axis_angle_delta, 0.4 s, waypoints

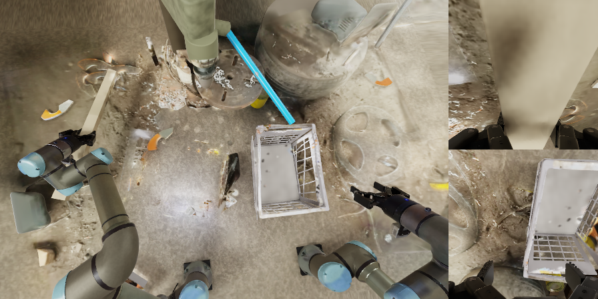R 377 -359 435, 49 2 -87, -3 100 0, 87. L 768 757 190, 64 -10 -77, 33 93 15, 50. Camera 425 181 1113, 20 -8 -98, -11 -99 6

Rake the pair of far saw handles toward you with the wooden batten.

left position: 2.6 1.3 4.7; rotation: 0.04 -0.43 0.90 9.4; gripper: 0.9
